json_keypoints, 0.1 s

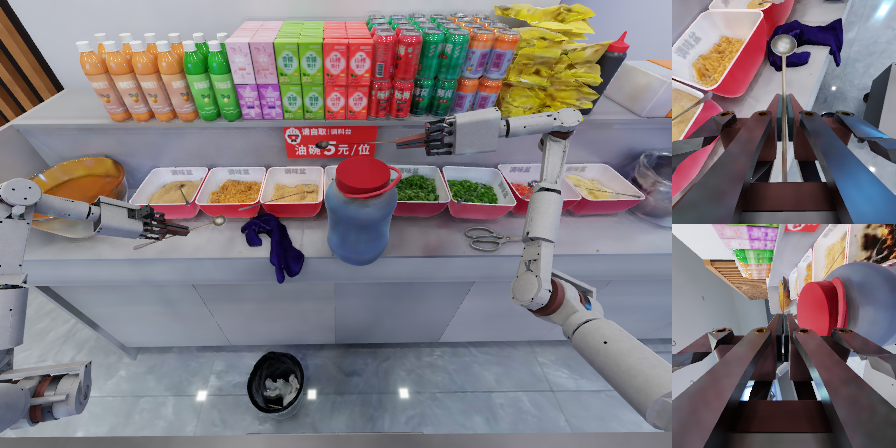R 697 -156 1153, 13 97 -23, -9 -22 -97, 2. L 653 413 917, 42 -55 -72, -89 -41 -21, 5. Base. Head 0 46. Camera 115 -1 1484, 70 -1 -71, -1 -100 0
{"right": {"points": [682.3, -271.8, 1180.0, 698.5, -153.6, 1163.0, 696.5, -158.3, 1142.0]}, "left": {"points": [602.3, 478.3, 1003.6, 641.8, 407.5, 914.3, 663.7, 417.6, 919.4]}, "base": [0.0, 0.0, 0.000], "head": [0.000, 0.797]}

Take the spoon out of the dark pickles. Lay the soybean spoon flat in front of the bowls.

{"right": {"points": [669.8, -239.2, 1185.3, 680.0, -120.6, 1167.5, 678.5, -125.0, 1148.1]}, "left": {"points": [610.9, 478.0, 970.7, 652.2, 408.1, 881.8, 670.0, 416.3, 885.8]}, "base": [0.0, 0.0, -0.001]}
